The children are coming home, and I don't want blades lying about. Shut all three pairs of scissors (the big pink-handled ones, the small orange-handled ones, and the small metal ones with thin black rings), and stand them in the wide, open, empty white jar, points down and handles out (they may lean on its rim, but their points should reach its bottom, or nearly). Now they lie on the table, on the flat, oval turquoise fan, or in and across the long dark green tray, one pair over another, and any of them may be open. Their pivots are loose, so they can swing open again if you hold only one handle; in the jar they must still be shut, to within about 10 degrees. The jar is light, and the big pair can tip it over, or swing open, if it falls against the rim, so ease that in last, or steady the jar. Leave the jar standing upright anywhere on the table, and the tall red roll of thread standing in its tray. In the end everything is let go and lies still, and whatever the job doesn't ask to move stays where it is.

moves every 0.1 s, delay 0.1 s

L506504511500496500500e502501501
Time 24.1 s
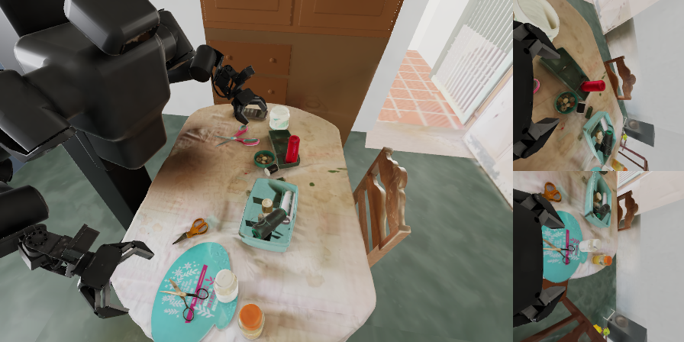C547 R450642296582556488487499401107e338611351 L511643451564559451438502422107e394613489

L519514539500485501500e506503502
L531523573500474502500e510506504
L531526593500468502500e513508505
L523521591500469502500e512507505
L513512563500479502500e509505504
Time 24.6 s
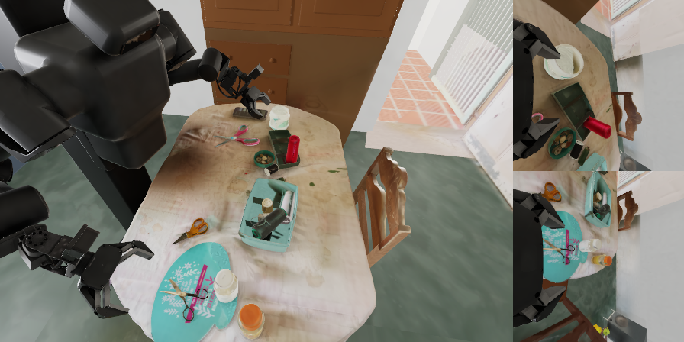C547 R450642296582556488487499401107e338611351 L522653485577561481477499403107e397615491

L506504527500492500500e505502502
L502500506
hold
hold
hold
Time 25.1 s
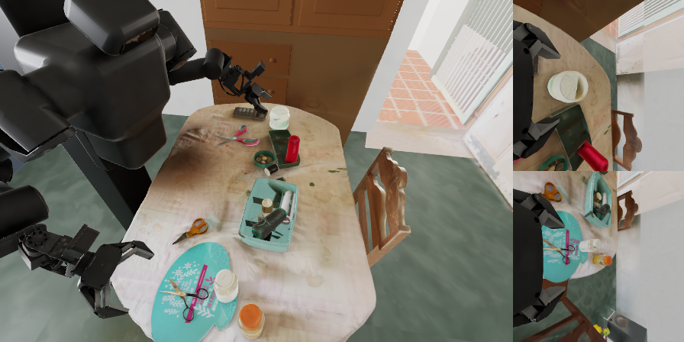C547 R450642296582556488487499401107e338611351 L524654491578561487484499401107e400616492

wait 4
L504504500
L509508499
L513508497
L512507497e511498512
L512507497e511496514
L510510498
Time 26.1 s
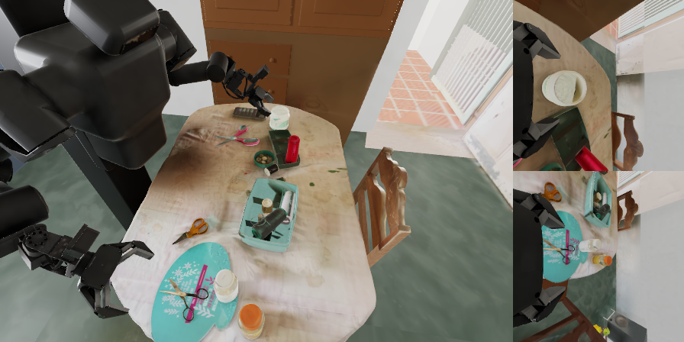C547 R450642296582556488487499401107e338611351 L529658491578561487485499401107e403617494

L511510497500500501500
L511507497
L512507497
L512508498e512500508
L513508497e513500509
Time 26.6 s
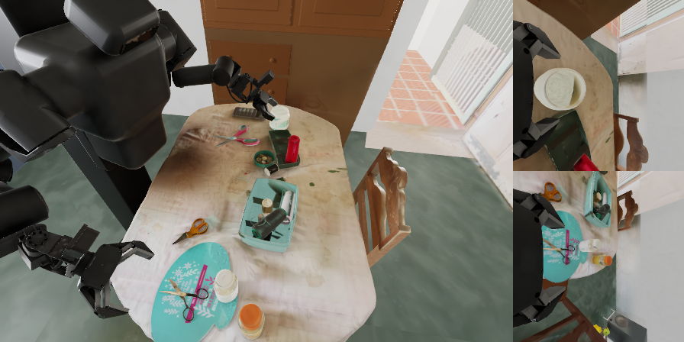C547 R450642296582556488487499401107e338611351 L534663491578562488485499401107e408619496

L508506497
L508505497
L511505497
L508503498500500500484
L504500499500500500484
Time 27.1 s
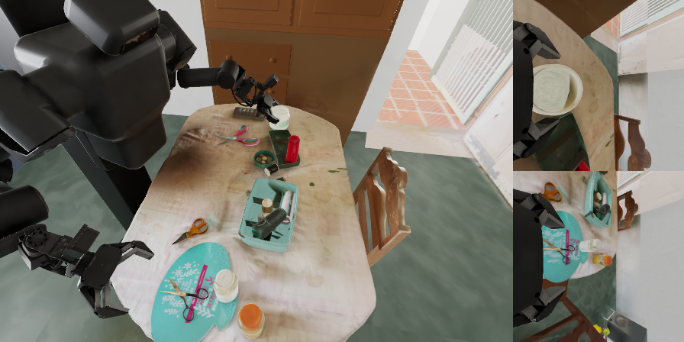C547 R450642296582556488487499401107e338611351 L537666490577562488485499401103e412619498

L502499499500500500488
hold
hold
hold
hold
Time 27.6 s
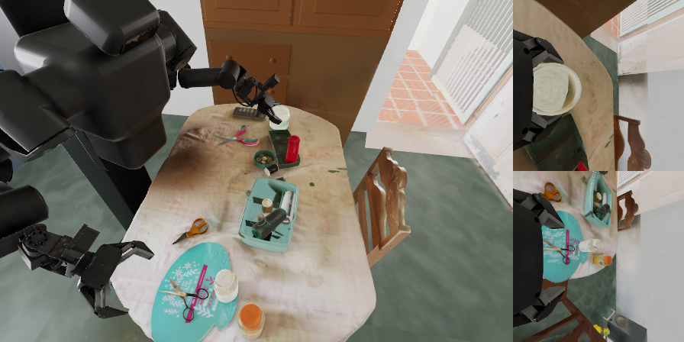C547 R450642296582556488487499401107e338611351 L538666490577562488485499401091e413620498

L500500499500500500460
L500500500500500500460
L500500500500500500460
L500500500500500500460
L500500500500500500460
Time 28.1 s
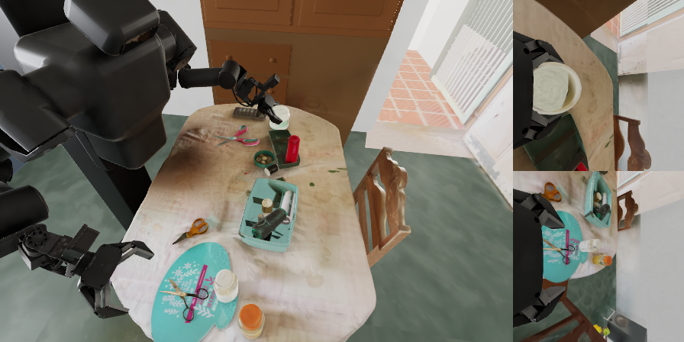C547 R450642296582556488487499401107e338611351 L538666490577562488485499401087e413620498

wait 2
L500495500
L500490500
L501467501
L501448501
L504436502502500497490
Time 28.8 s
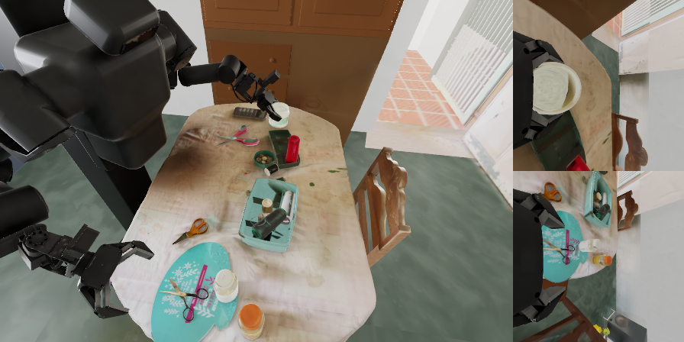C547 R450642296582556488487499401107e338611351 L537659489576564487485498401087e414619499

L504437503
L504436503
L504435504
L504458504e521496511
L505482504500500497490e504493508
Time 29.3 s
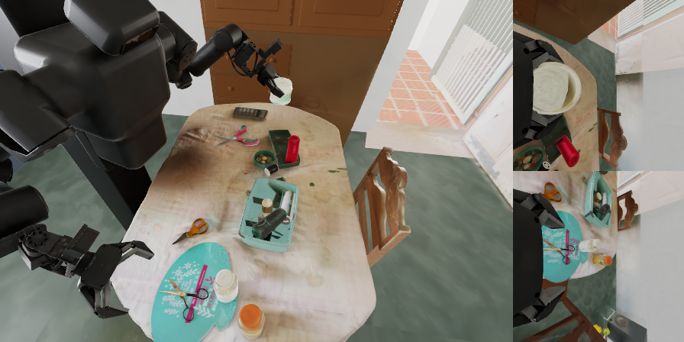C547 R450642296582556488487499401107e338611351 L537630489577563487484499401087e425620503

L499501503
L500501503
L500500503
L500500502
hold
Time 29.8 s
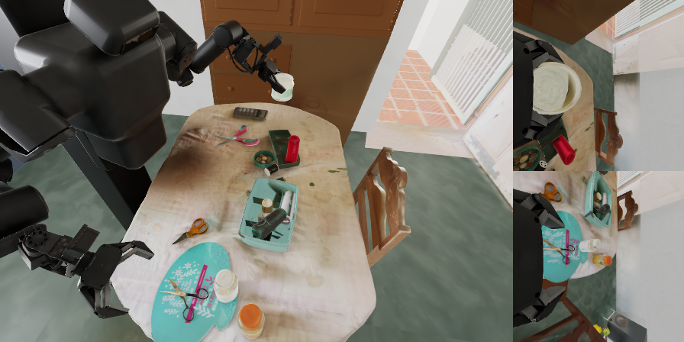C547 R450642296582556488487499401107e338611351 L538628489577562487484499401087e426618505

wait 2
L501499501e501499501
L504497501501500499490e503495505
L509494499502502499490e505490510
L513492497503504499490e510484516
L518490495504505499490e513478520
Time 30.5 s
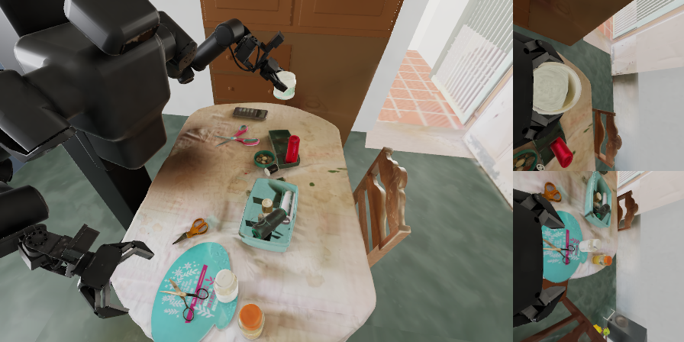C547 R450642296582556488487499401107e338611351 L542625490579561487482502402087e429614509

L521489492504505499490e516473522
L525489489504506499490e519469523
L527490484504507499490e524464523
L529492479504508499490e528461521
L531495473504509500490e534459517
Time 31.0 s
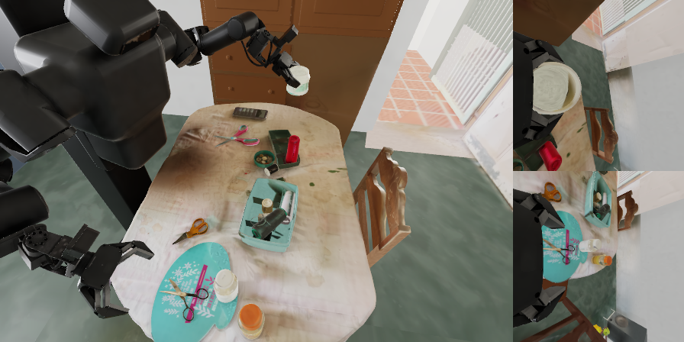C547 R450642296582556488487499401107e338611351 L556617483579558482471510405087e440598519

L532498468503509501490e540458512
L532502461503509501490e545458507
L532508456503508501490e549460500
L530514449502508502490e552463493
L527520445501508503490e555467485
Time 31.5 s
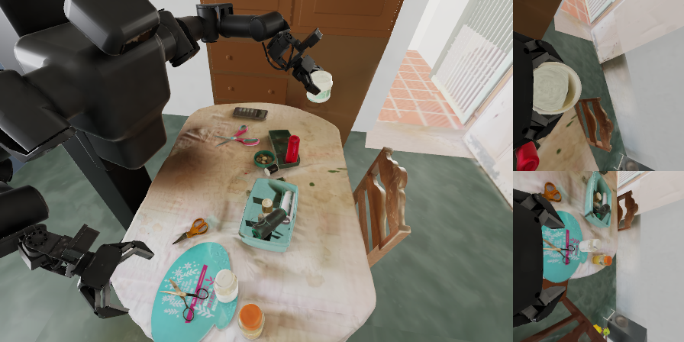C547 R450642296582556488487499401107e338611351 L574617461576558472457514411087e463578521

L523525441501508503490e555473478
L519531438501507503490e555479471
L515535434500507503490e553486465
L509538435500506504490e550491460
L504540434499505504490e545498457
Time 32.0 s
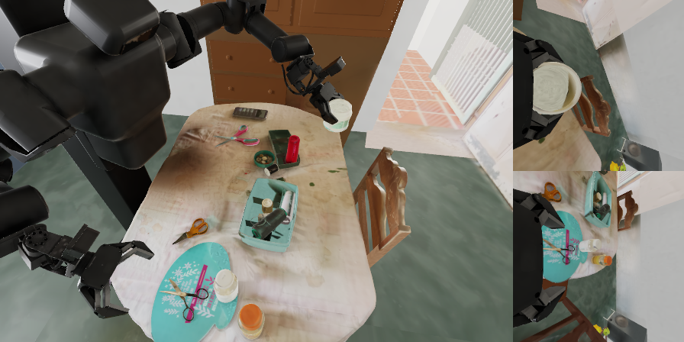C547 R450642296582556488487499401107e338611351 L584628432571560463447511416087e488568509

L498542435498505503490e540504455
L492543437498505503490e534509454
L488543441499504504490e529512454
L486540445498503503490e523514456
L484535450498503502490e518515460
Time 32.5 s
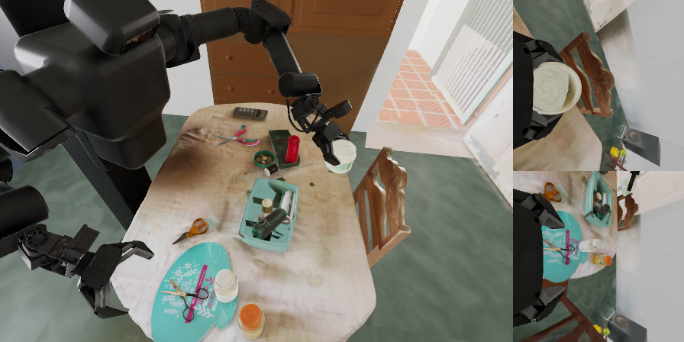C547 R450642296582556488487499401107e338611351 L581648395565561454440504420087e507571484

L482533458499502503490e513515465
L483527464498502502490e509514470
L485521472498501502490e506511476
L489517481e504509482
L494510489e502505490
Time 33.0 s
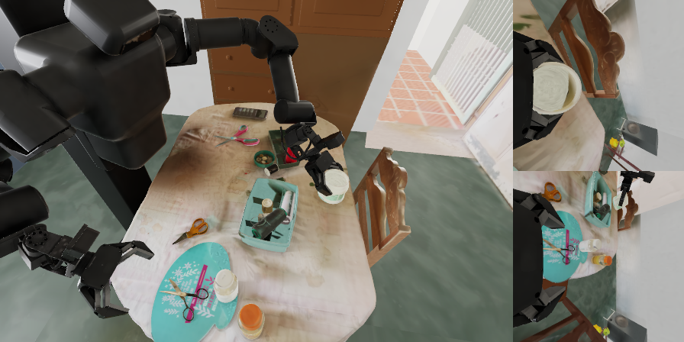C547 R450642296582556488487499401107e338611351 L574660377561562450437500422087e512577470

L497504496e501502496
hold
hold
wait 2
L500503501499501500490
L500506501
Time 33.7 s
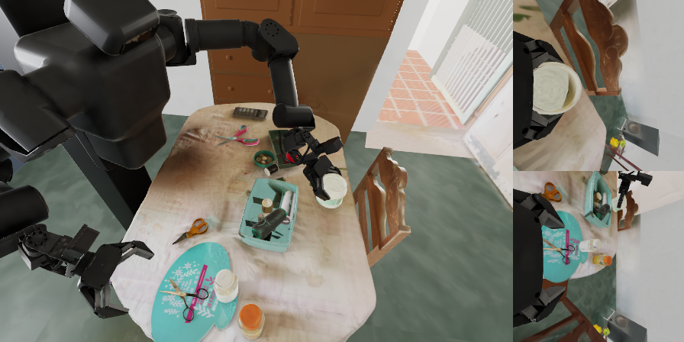C547 R450642296582556488487499401107e338611351 L573661376561562450437499422087e513578468

L501509502
L501509501
L500508500
L500509501
L499506501500501500514
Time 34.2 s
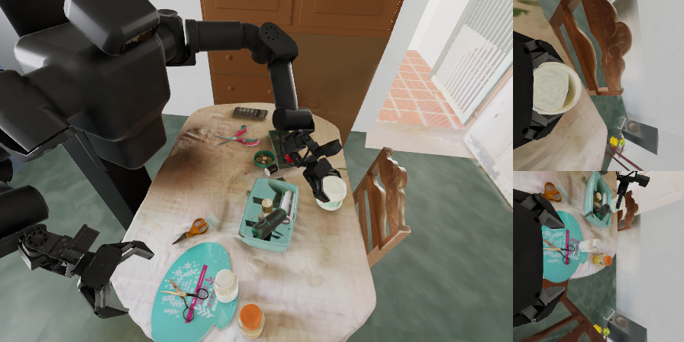C547 R450642296582556488487499401107e338611351 L574665376561561450437499422087e513580467

L499503501500501500505
hold
L500501502
L500501502
hold
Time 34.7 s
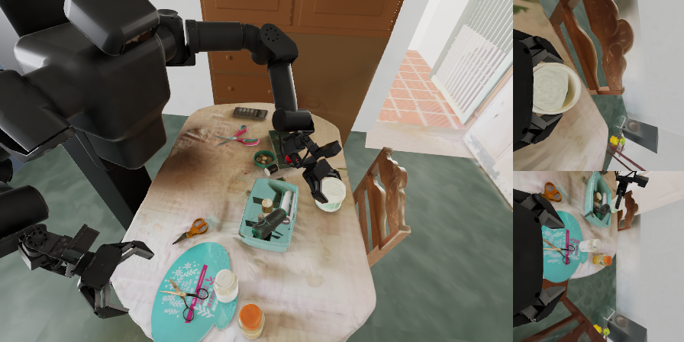C547 R450642296582556488487499401107e338611351 L573665376561561449436499423092e513580467

L500501501501500500514
L500501501501500500514
L500500500500500500510
hold
hold
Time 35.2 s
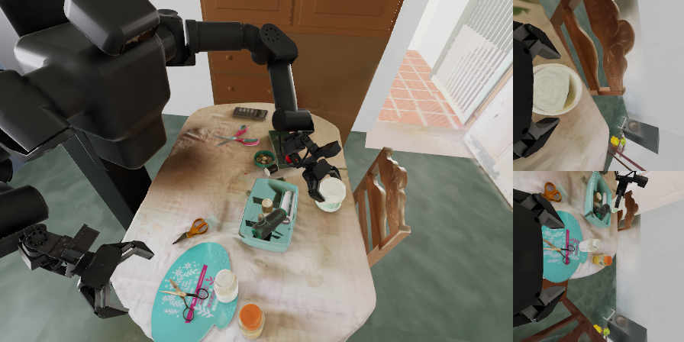C547 R450642296582556488487499401107e338611351 L573666376560561449436499423106e512580468

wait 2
L494492505
L487485511
L486471512
L486461511
L490449507
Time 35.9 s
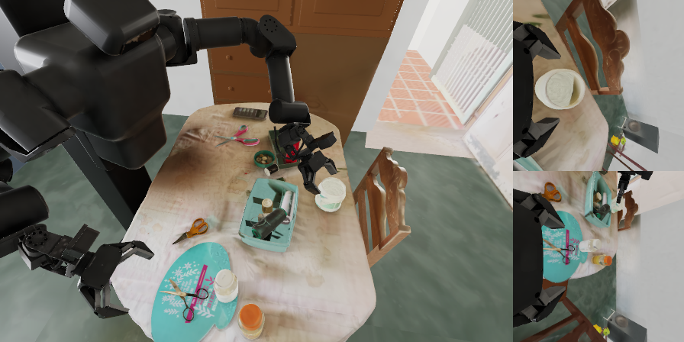C547 R450642296582556488487499401107e338611351 L568656381560562450436499423106e511574476

L491445506
L492440505
L492440506
L492440505
L492441505
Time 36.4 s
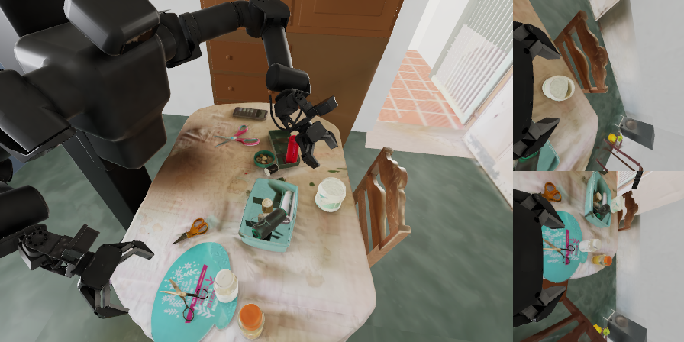C547 R450642296582556488487499401107e338611351 L563629385560562450437499423106e506561487

L492441505
L492441506
L496462503
L500484500
hold
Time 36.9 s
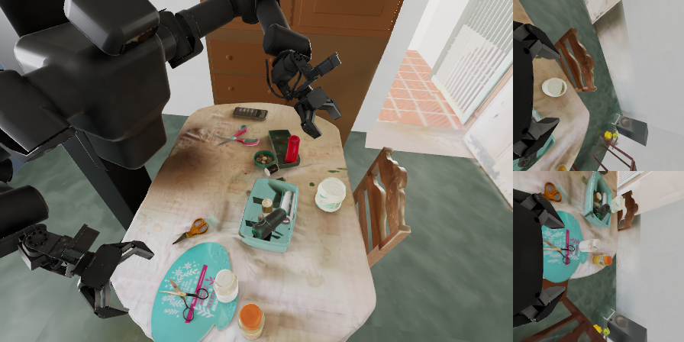C547 R450642296582556488487499401107e338611351 L560608388561561449436499423106e501554494

hold
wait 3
L497503500e500500499
L492511499500500503500e501499499
L485522499501501507500e501499498
L476531498501502509500e502498497
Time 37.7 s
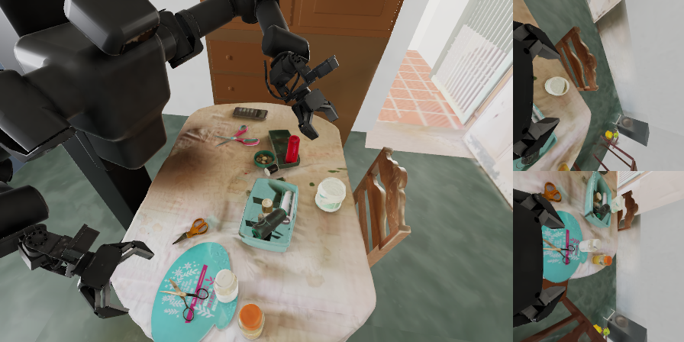C547 R450642296582556488487499401107e338611351 L558611388559563449436497423106e501554494

L469539500501502511500e502497496
L462547505502501514500e502497496
L458551511503499516500e502496496
L453554516503498517500e502496496
L451555523504496518500e501495496
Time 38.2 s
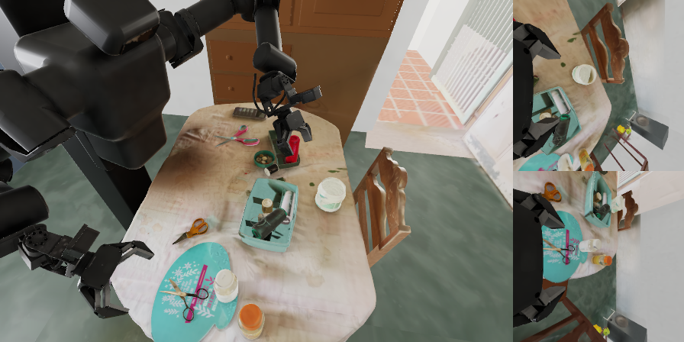C547 R450642296582556488487499401107e338611351 L540633390542576450439483423106e501552492

L448554532505494519500e501494496
L449550539506492519500e500492497
L450547545507490519500e499492498
L452541551508487517500e499492498
L454536556509485516500e498491499
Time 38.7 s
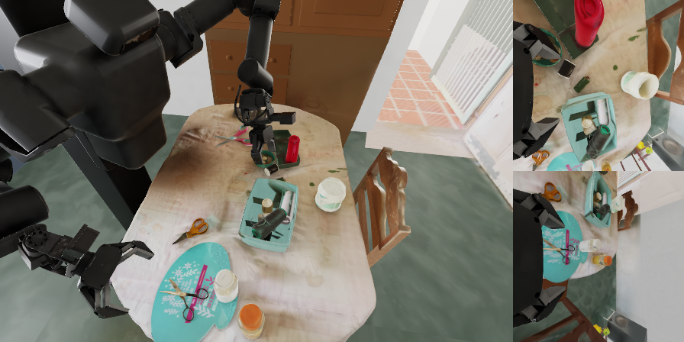C547 R450642296582556488487499401107e338611351 L514658408520590462460472413106e501549491

L456530559509484514500e497490499
L460524561510483512500e497489499
L462518561511483511500e497489499
L467512558511484509500e496489500
L470507555511485507500e496490500
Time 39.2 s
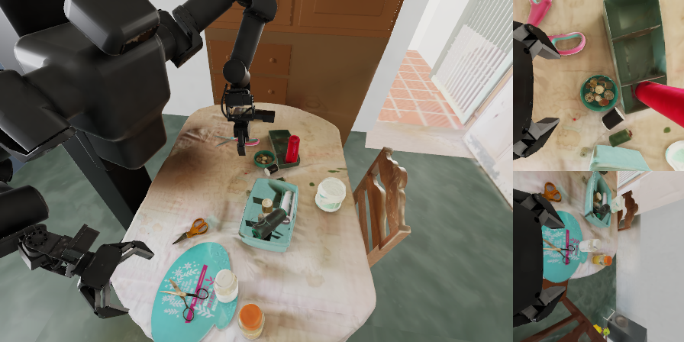C547 R450642296582556488487499401107e338611351 L493671437506598481494482402106e500545490

L474503550510486505500e496491500
L477500543509488504500e496492500
L482499536507490503500e497493500
L487498526505493502500e498495500
L493499516504496501500e499497500
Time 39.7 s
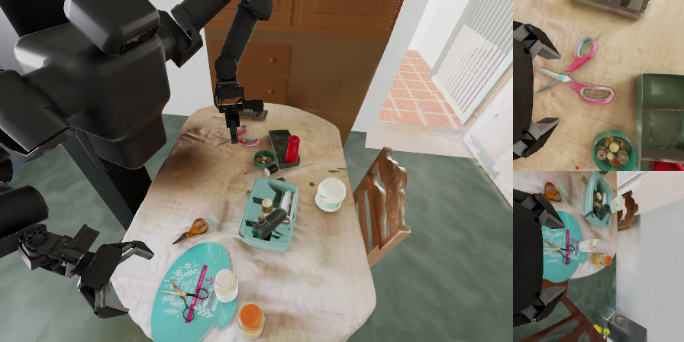C547 R450642296582556488487499401107e338611351 L481672459500600497517497402106e498541491

L498499506e500499499
L500500502
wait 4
Re500500499
R501501500500499501500e498498494
R502502500500498501500e496496487
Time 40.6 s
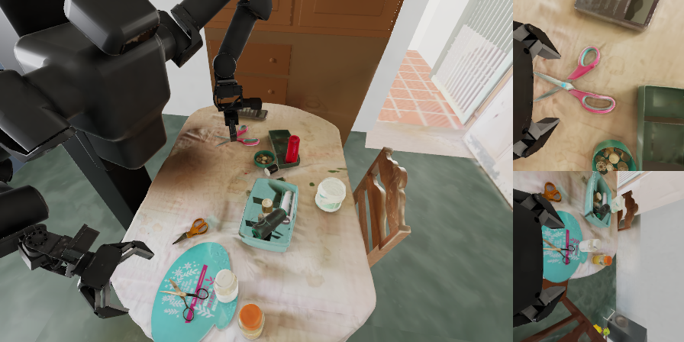C547 R450642296582557489487499401107e337610349 L480672462500600499520499402106e498540491

R502503500499497502500e495493482
R503504500499496503500e494491475
R505505501500495503500e494489468
R505506500500494504500e495486463
R506507501499493505500e497483458
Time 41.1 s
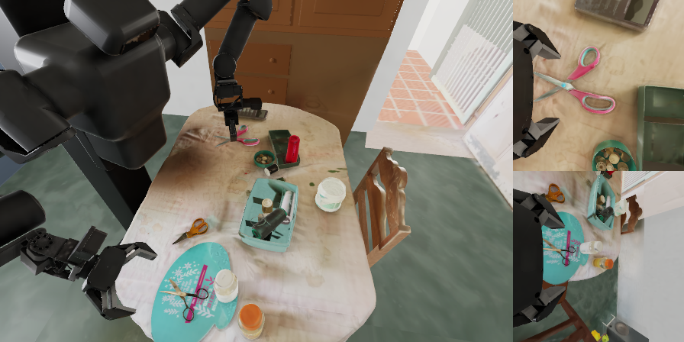C547 R452644296580560494495498400107e335605336 L480672462500600499520499402106e498540491

R507508502499492506500e499481454
R508509503500492507500e503478451
R508510503499492508500e507476449
R508511505499492508500e512473448
R508511506499491509500e518471448
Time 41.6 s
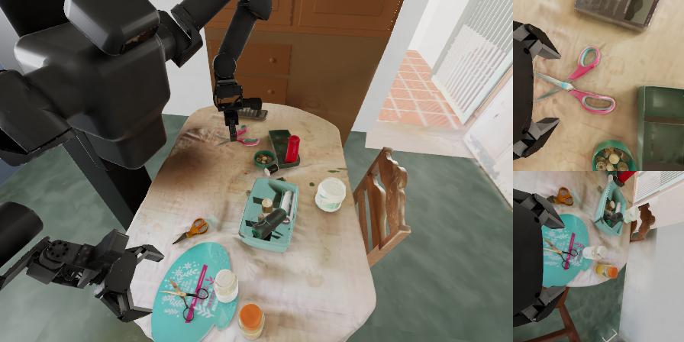C547 R457648298572569504508497400107e339594312 L480672462500600499520499402106e498540491

R509512507499491510500e525470447
R510513509499491510500e531470448
R510514512498491511500e538470451
R510514513498491511500e544471454
R510515515498491511500e550472459
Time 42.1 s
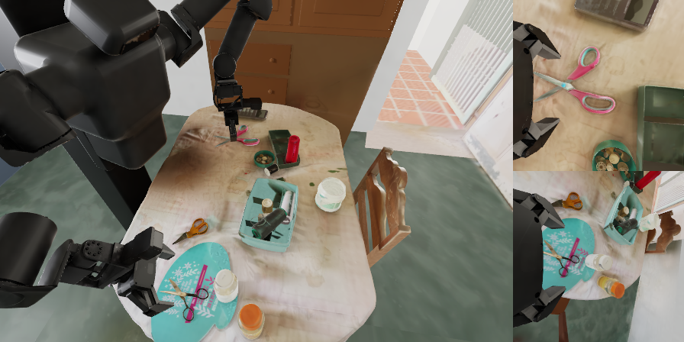C547 R462654304557581513524499403107e356580288 L480672462500600499520499402106e498540491

R509516518497492512500e556474464
R509516521497491512500e561477470
R508516523496491512500e563479476
R507516525496491511500e566483483
R505516528496490511500e566486489
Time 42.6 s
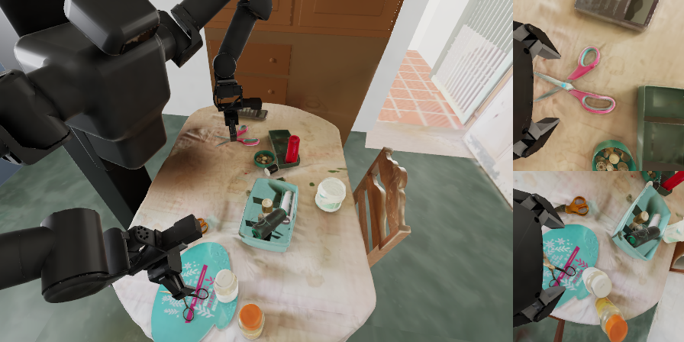C547 R466662315537592515538500407107e386569273 L480672462500600499520499402106e498540491

R504514527495491511500e567489496
R504514530495491511500e566493502
R501515531495492510500e564496507
R499513532495492509500e560498512
R496512532495491509500e556500516
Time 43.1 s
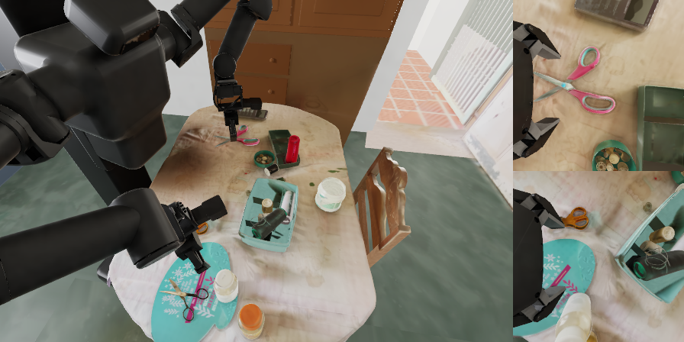C547 R468668328520597511549500413107e415565273 L480672462500600499520499402106e498540491

R496511531495491508500e551502519
R495510530495492507500e546503521
R494508528495493506500e540504521
R494507526496494505500e534504521
R494506523497494504500e529504520
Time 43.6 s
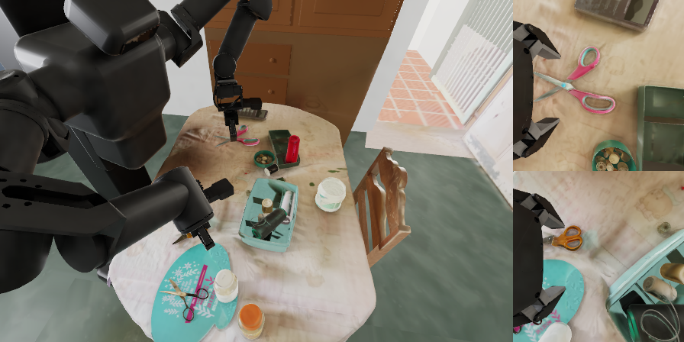C547 R465673344505600504561500421107e440566284 L480672462500600499520499402106e498540491

R494504519497495504500e524504518
R494503516498496503500e519503515
R496503512498497502500e513503511
R497502507e508502507
R499501503e503501503
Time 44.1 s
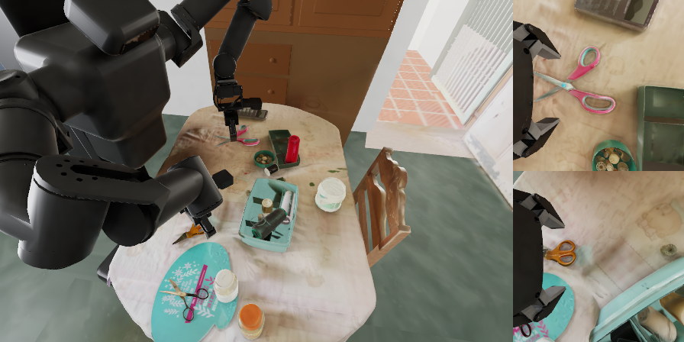C547 R463675351500600500566500425107e449567290 L480672462500600499520499402106e498540491

hold
hold
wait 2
R498499502500498500479
R497497503500497500479
R498497503500498500484
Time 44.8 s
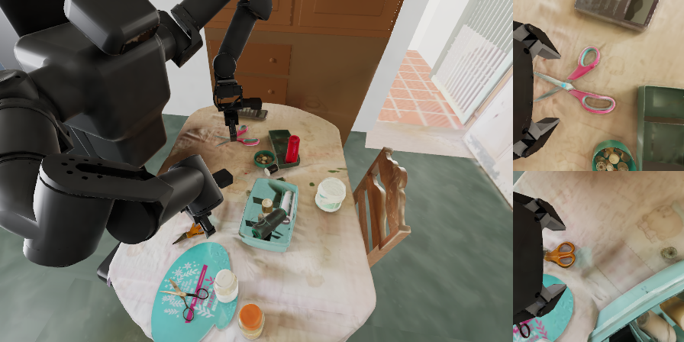C547 R462675352500600500566500425095e449568291 L480672462500600499520499402106e498540491

R499499503500498500482
R499501503500498500485
R499503502500499500490
R499504501
R500504500
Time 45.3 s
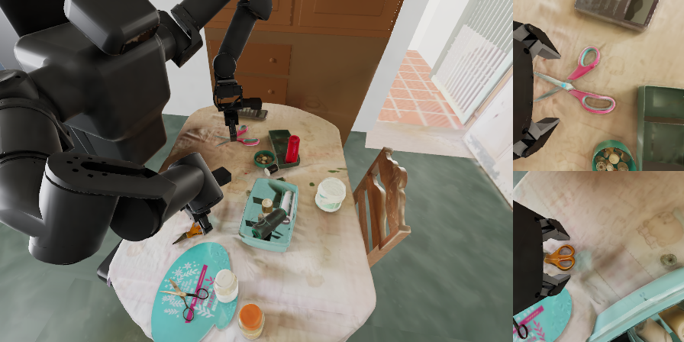C547 R462675353500600500568500427071e450568292 L480672462500600499520499402106e498540491

R500504500
R500505501
R499505501
R499505500
R500505500
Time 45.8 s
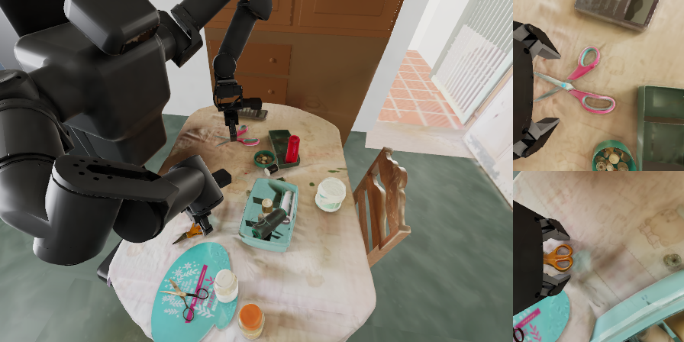C547 R462677353500600500568500427071e451569292 L480672462500600499520499402106e498540491

R500504500
R500505500
R500500500
R500500500
hold
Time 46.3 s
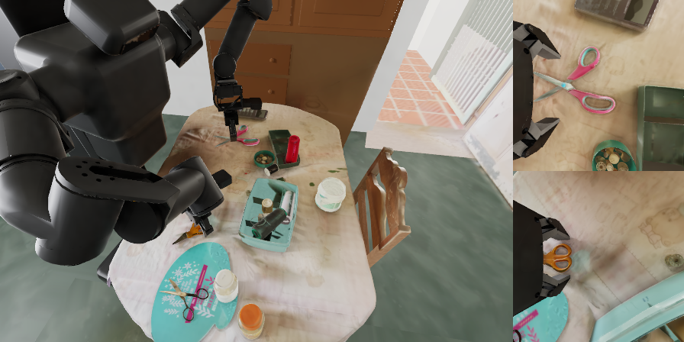C547 R462678353500600500568500427073e451570292 L480672462500600499520499402106e498540491

hold
R500499500500500500494
R500497500500500500494
R500497500500500500491
R500497500500500500493
R500498500500500500491
R499499500500500500494
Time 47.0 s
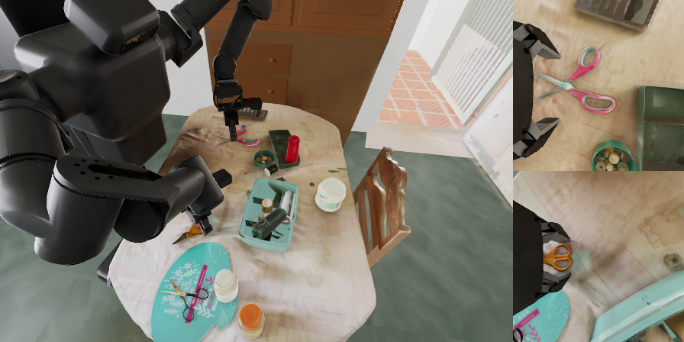C547 R462677353500600500568500427061e451569292 L480672462500600499520499402106e498540491

R499499500
hold
hold
hold
R500500499500500500460
R500500499500500500460
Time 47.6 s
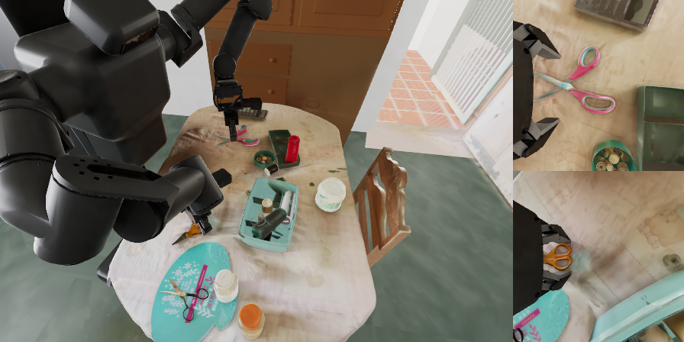C547 R462677353500600500568500427059e451569292 L480672462500600499520499402106e498540491

R500500500500500500460
R500500500500500500460
R500500500500500500460
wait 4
R500495500
R500490500
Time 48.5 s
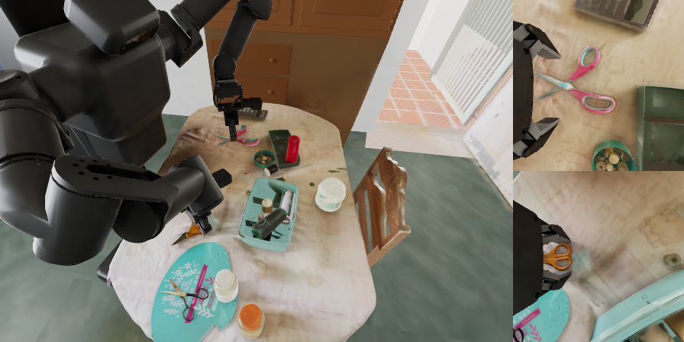C547 R461676353500600500568500427058e450567292 L480672462500600499520499402106e498540491

R501468500
R502449500
R506441500
R506441500
R505441500
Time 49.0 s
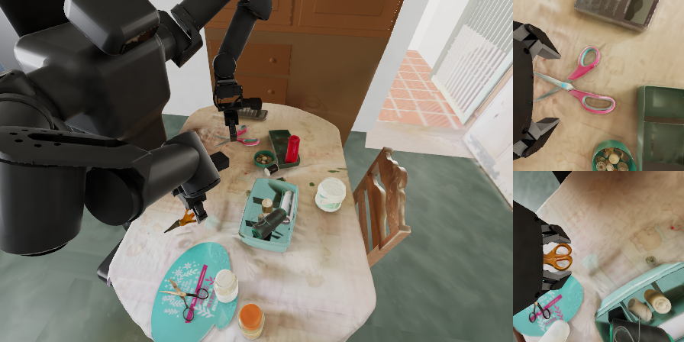C547 R460653353498600500568501426058e446554290 L480672462500600499520499402106e498540491

R505440499
R505464499
R506489500
hold
hold
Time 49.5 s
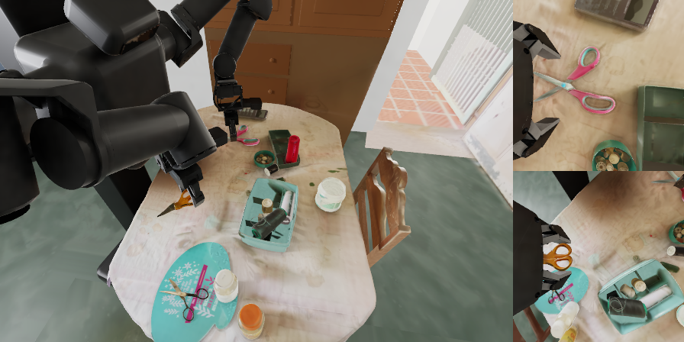C547 R462638353500600500568500427058e442543290 L480672462500600499520499402106e498540491

R504501502501500499490e501501500
R516503506502500496490e504505501
R534505513504501492490e509510503
R549506520506502489490e513515505
R562506526508503486490e516520507
R572504532510504483490e518525508
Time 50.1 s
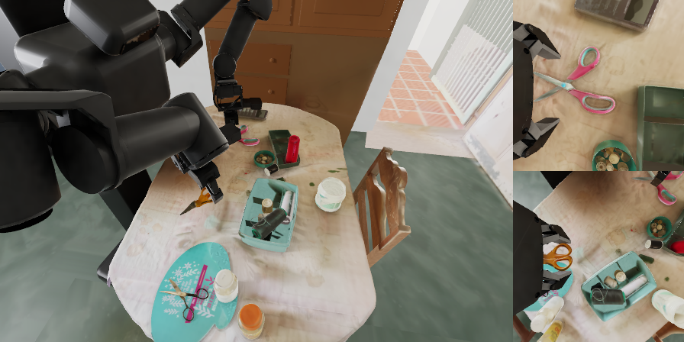C547 R482641360517598508566494425058e446549292 L480672462500600499520499402106e498540491

R579501536512504481490e519529510
R584496538514504480490e519533511
R587491538515505479490e518536513
R586487536516506479490e517539515
R582484531516507479490e514542516
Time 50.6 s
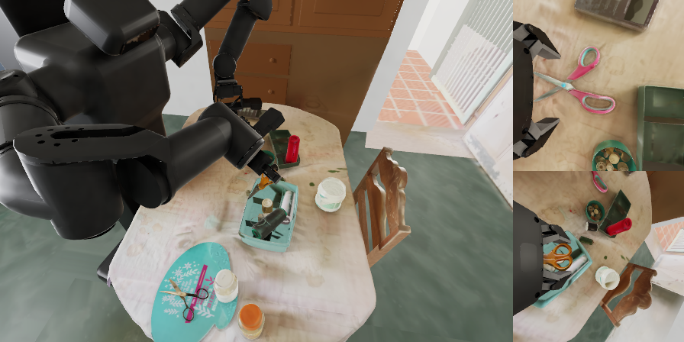C547 R526637378554579527557489418058e455564298 L480672462500600499520499402106e498540491

R578482524516508480490e511543517
R570483517515507481490e508543518
R562485509513507483490e505541519
R553489501512508485490e503539519
R545492496510508486490e500536518
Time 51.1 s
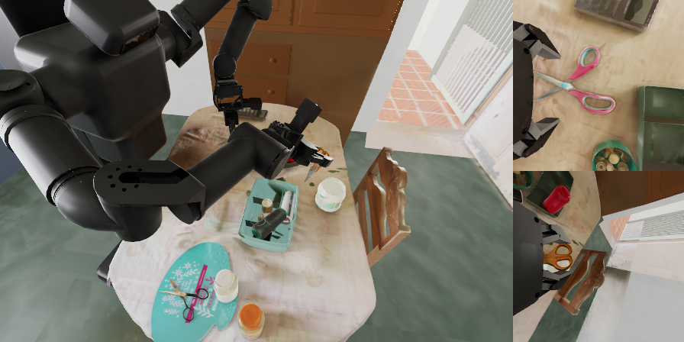C547 R560628386580550534544491411058e459583306 L480672462500600499520499402106e498540491

R536498492508507489490e499533517
R527502491506506491490e497528515
R520504490504506493490e497522513
R513505493503504496490e497516510
R507503496503502498490e498510506
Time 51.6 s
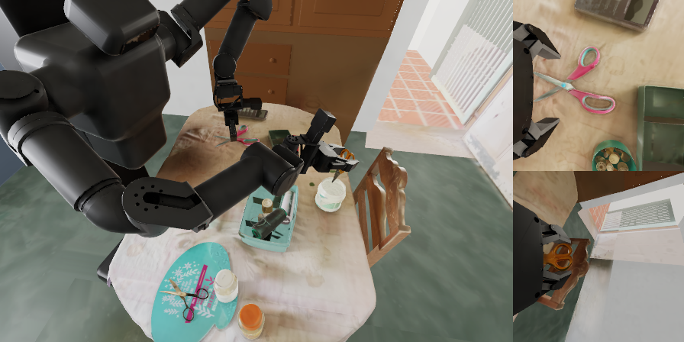C547 R576627381591530529532493406058e459596313 L480672462500600499520499402106e498540491

R503501498e499504502
hold
hold
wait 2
R499511500
R498522499
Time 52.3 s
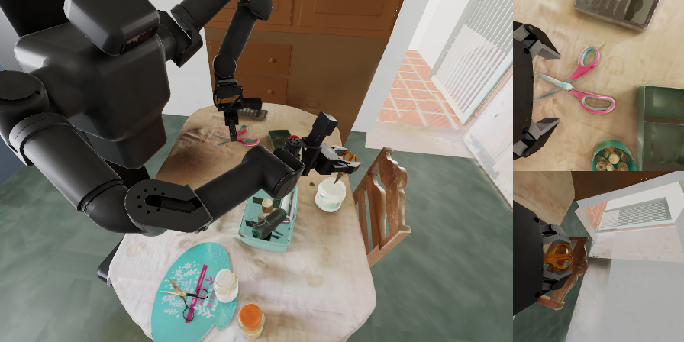C547 R577627381592528528531495405058e458599315 L480672462500600499520499402106e498540491

R496530499
R497529499
R497528499
R497528499
R496528499
